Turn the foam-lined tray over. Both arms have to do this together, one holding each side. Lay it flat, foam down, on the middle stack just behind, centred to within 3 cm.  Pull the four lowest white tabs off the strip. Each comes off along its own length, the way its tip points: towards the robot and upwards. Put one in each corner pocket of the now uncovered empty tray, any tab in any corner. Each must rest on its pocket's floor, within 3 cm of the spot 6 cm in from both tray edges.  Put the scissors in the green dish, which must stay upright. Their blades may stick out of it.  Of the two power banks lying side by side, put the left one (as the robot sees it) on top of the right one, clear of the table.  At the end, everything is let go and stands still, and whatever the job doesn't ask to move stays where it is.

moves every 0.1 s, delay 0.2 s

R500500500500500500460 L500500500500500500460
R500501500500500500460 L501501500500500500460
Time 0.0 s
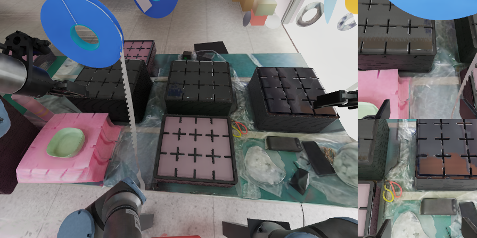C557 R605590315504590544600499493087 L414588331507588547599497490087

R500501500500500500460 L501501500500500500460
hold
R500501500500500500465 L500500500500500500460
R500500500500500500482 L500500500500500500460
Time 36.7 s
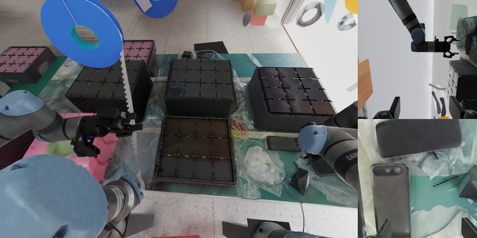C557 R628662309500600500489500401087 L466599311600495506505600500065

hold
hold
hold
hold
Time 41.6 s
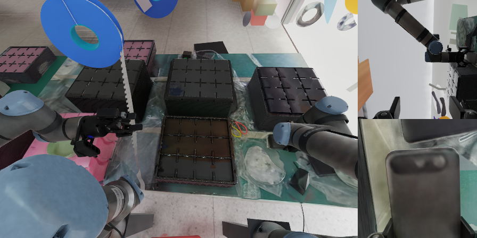C557 R627681326500600499485499401078 L466599311600495506505600500065

R500488500
R500494500
R500496500
R500498500
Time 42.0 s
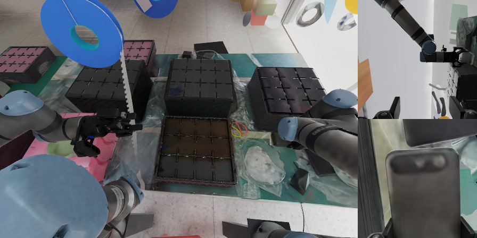C557 R626676326500600499485499401078 L466599311600495506505600500065

hold
hold
hold
hold
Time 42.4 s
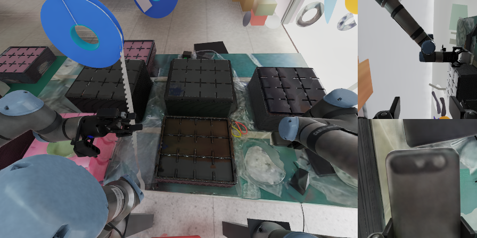C557 R626675326500600500485500401078 L466599311600495506505600500065

hold
R502501500500502500490
R508502498500508500490
R516504494500516500490
R526506490500526500490
R536507486500536500490
R544509482500545500490
R551510477499552500490
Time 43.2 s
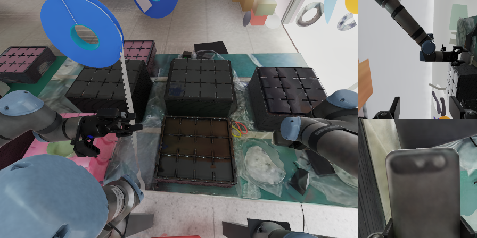C557 R630676325500600500473500404078 L466599311600495506505600500065

R556511474499557500490
R558511471499560500490
R558511468500560500490
R555511467500559500490
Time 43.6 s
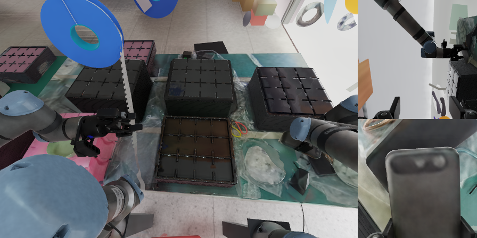C557 R641678320500600500437500422078 L466599311600495506505600500065

R551510467500555500490
R545509470500549500490
R537508474500541500490
R527506480500530500490
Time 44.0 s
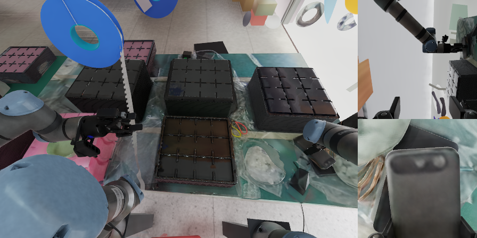C557 R654681313500600500408500461078 L466599311600495506505600500065

R518504487500519500490
R510502492500511500490
R506501496500506500490
R503501498
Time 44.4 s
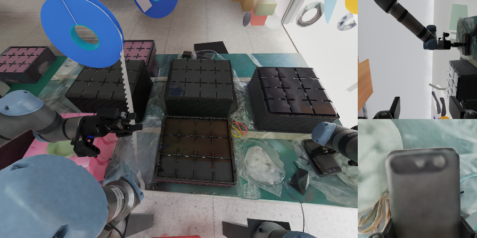C557 R662682308500600500401500488078 L466599311600495506505600500065

R502500499
hold
hold
hold
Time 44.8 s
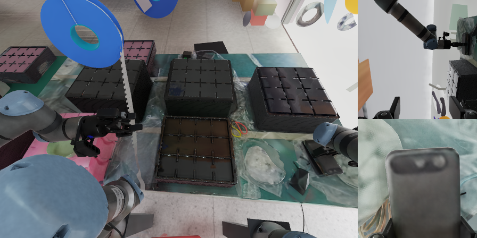C557 R663682308500600500400500492078 L466599311600495506505600500065

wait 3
R500504500
R500507500
R500508500
R500508500
R499506500500500500514
R499504500500500500510
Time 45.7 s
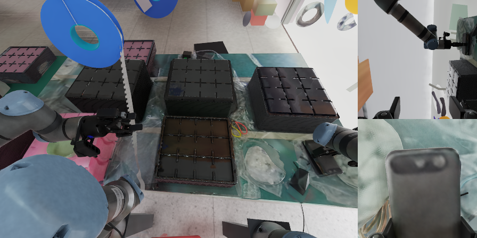C557 R663683308500600500400500492078 L466599311600495506505600500065

R499502500500500500510
R499501500500500500510
R499501500500500500510
hold
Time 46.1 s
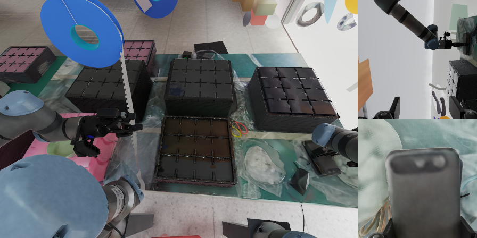C557 R663684308500600500400500492083 L466599311600495506505600500065

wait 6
R501491500
R501482500
R501460500
R501440500
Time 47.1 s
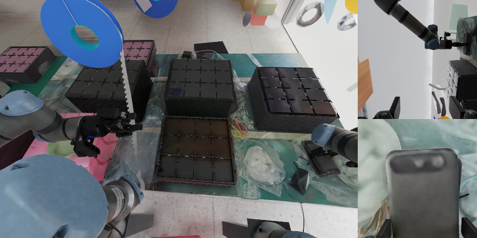C557 R663684307500600500400500492087 L466599311600495506505600500065

R501425500
R501416500
R500411499
R500408499
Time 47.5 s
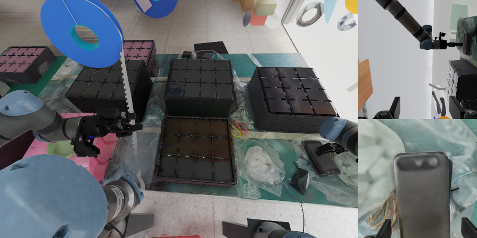C557 R663672308500600500400500492087 L466599311600495506505600500065

R500429499
R500451499
R500471499
R500485499
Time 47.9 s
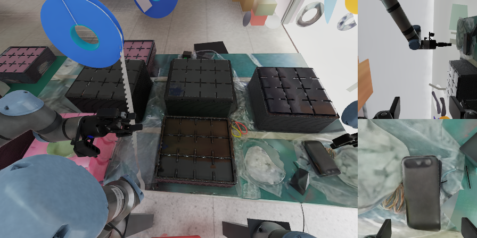C557 R663652308500600500400500492087 L466599311600495506505600500065

R501492500
R501495500
R501497500
hold
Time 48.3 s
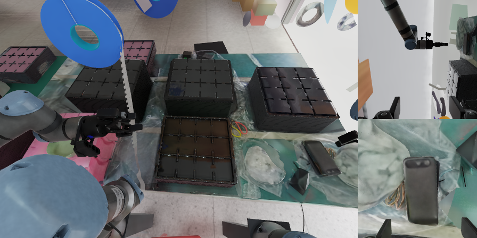C557 R663647307500600500400500492087 L466599311600495506505600500065

hold
hold
hold
hold
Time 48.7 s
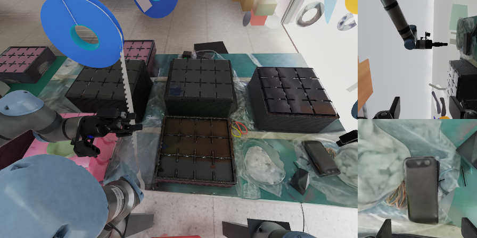C557 R663647308500600500400500492087 L466599311600495506505600500065

L500501498
L502506495501502503500
L504513490502504506500
L506523484504506510500
L508533478505509514500
L509543474507511519500
L508553471508512523500
L504561470509513527500
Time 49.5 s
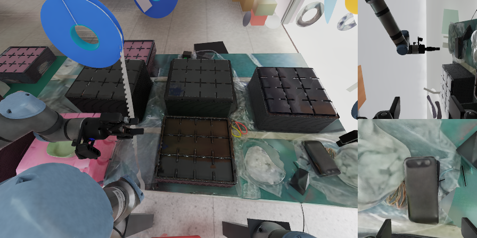C557 R663647307500600500400500492087 L467604307600502501498600503065

L499568472510513531500
L493573476510512535500
L486575481511510538500
L479575488512508540500
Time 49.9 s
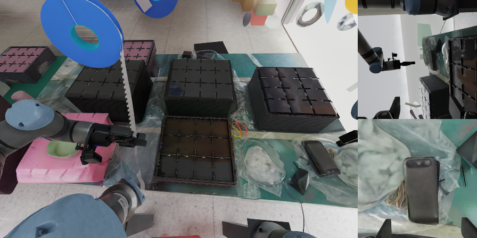C557 R663647307500600500400500492087 L468618300597523492477597511065

L472572496513506542500
L466566504515503542500
L461559512516500542500
L457549519517497541500
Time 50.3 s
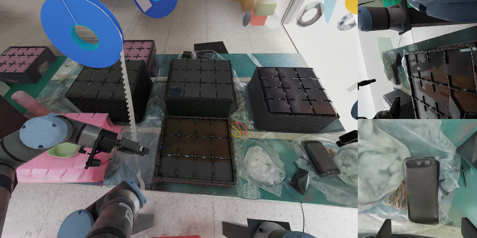C557 R663647307500600500400500492087 L464636296583554488449583522065

L455539524518494539500
L455529527519492537500
L457519529520491533500
L460510529519490530500
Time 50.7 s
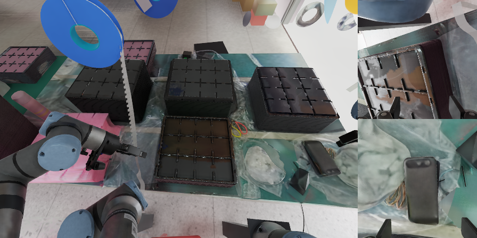C557 R663647307500600500400500492087 L455649300559580498424557531065

L465503527518490525500
L470499524516491521500
L476496519514492516500
L483496514510494512500
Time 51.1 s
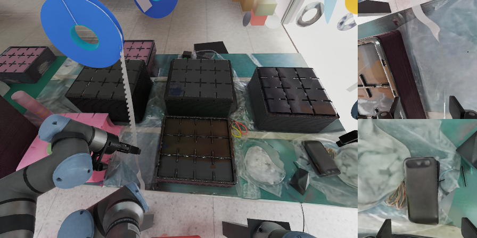C557 R663647307500600500400500492087 L445652306536592515410530531065

L489497509507496507500
L494498505504498504500
L497499503502499502500
hold
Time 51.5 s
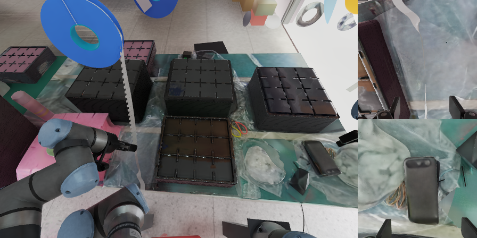C557 R663647307500600500400500492087 L440652310525594525406517528065

hold
hold
hold
hold
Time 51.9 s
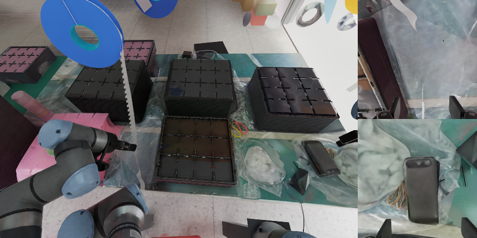C557 R663647307500600500400500492087 L439651311523594527405515528065

L502506500500500500460
L504512500500500500460
L505517501500500500460
L506521501
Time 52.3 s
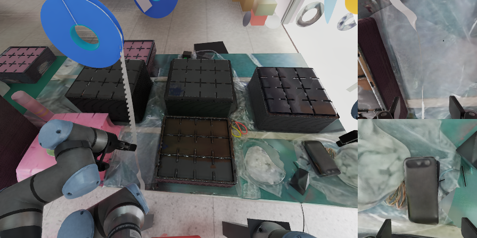C557 R663647307500600500400500492087 L440652311523594527405515528065

L505518501500500500466
L504516501500500500473
L504514502500500500487
L503510502500500500474
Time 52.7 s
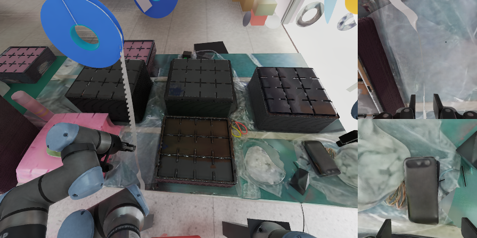C557 R663647307500600500400500492087 L441656311523594527405515528026

L502506501500500500477
L501504501500500500483
L500502500500500500486
L500501500499500500495
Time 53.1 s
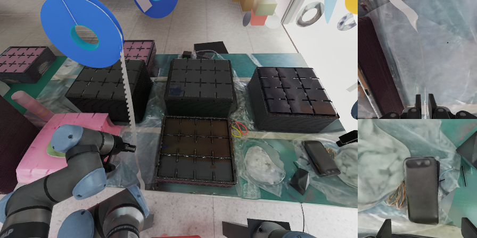C557 R663647307500600500400500492087 L441659311523594527405515528009

hold
hold
hold
hold
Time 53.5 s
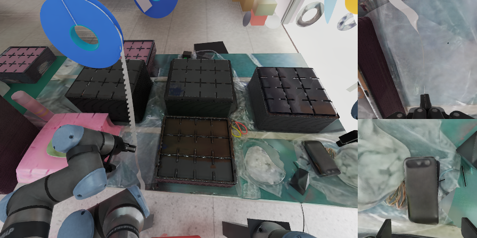C557 R663647307500600500400500492087 L442659311523594527405515528001

hold
hold
hold
L495491489
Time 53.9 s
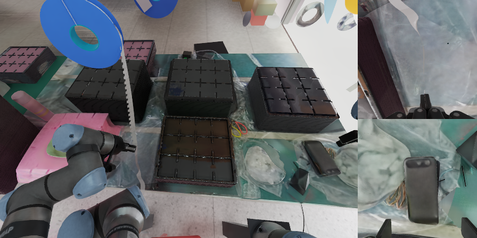C557 R663647307500600500400500492087 L442659311523594526405515528001

L490482478
L484472465
L480464455
L501457461
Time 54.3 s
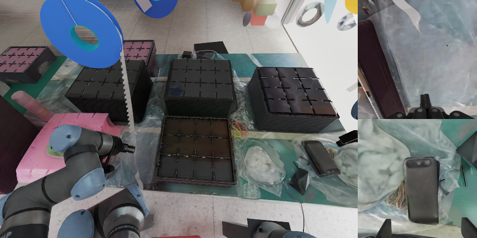C557 R663647307500600500400500492087 L440657309523594526405515528001

L524452470
L546449481
L561448489
L568447492
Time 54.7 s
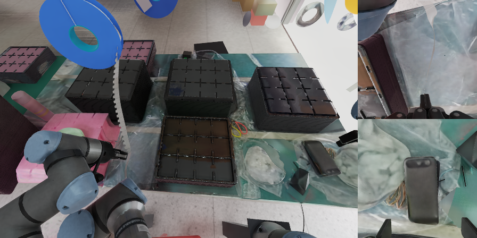C557 R663647307500600500400500492087 L440647300523594526405515528001

L573447493
L557460495
L540472496
L523484498
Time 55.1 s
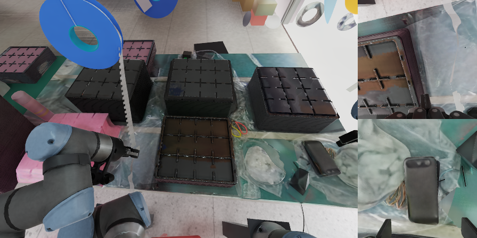C557 R663647307500600500400500492087 L455635298523594526405515528001

L511492499
L505496500
L502499501
hold
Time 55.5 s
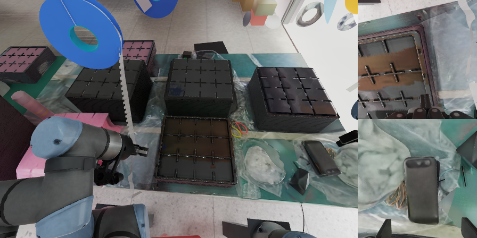C557 R663647307500600500400500492087 L462630297523594526405515528001

hold
hold
hold
hold
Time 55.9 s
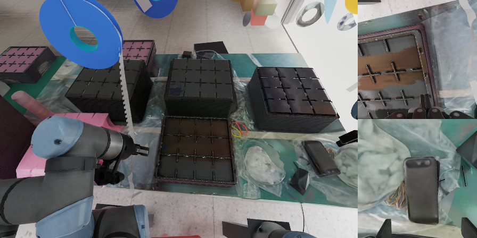C557 R663647307500600500400500492087 L463629298523594526405515528001

hold
hold
L498500502497498501498
L497499506494495502498
L495499512490492505498
